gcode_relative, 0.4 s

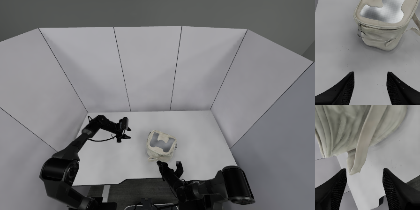R 174 -71 106, 72 45 -53, -47 -25 -85, 51. L 346 125 201, 15 -58 -80, -99 -3 -16, 47. Camera -89 -34 904, 70 -3 -71, -3 -100 1

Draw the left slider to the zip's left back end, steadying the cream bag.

T1 G91 G1 X4.6 Y0.1 Z-1.6 A2.2 B-0.4 C-6.0 S45.3
T2 G91 G1 X15.5 Y-16.9 Z-27.1 A-1.4 B0.0 C-5.4 S41.3
